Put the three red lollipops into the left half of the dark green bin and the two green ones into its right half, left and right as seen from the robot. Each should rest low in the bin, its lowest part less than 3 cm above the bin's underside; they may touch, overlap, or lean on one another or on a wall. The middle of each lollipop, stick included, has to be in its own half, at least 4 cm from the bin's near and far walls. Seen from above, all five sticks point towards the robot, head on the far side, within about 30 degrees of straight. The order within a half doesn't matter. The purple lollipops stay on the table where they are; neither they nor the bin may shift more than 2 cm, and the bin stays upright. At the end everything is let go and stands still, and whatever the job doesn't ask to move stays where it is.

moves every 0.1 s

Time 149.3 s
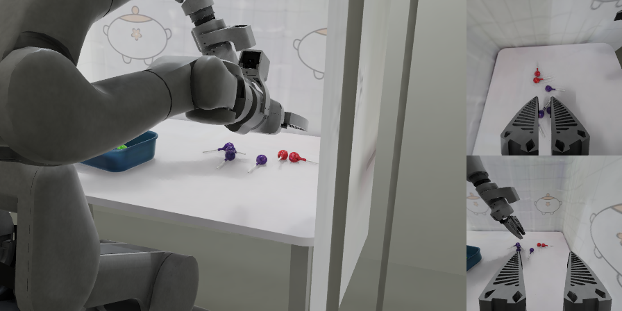C519 R521573504531538587594502466119e448528360 L512587559541591493467508406031e410470532

L554516492494477490500
L550516492495481489500
L537513492496486491500e505531502
L526512492496491494500
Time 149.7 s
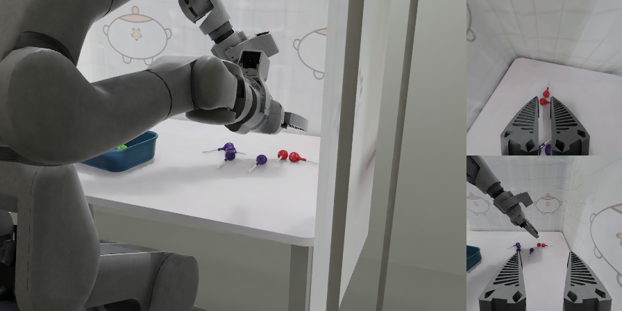C519 R521573504531538587594502466119e448528360 L531590559554584501492507401031e413480532

L512510494497496498500
L504505495
L503500495
L502500496
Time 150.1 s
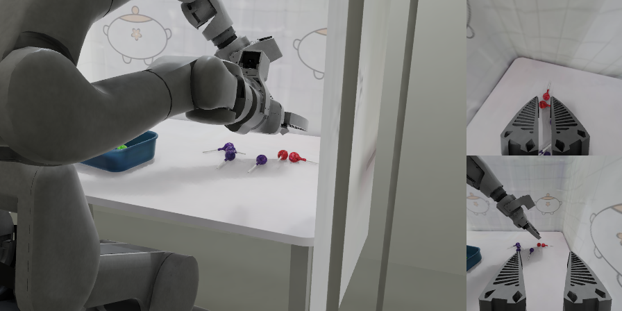C519 R521573504531538587594502466119e448528360 L533592559555584501494506400031e415483532

L502500496
L502500496
L501500496
L501500498
hold
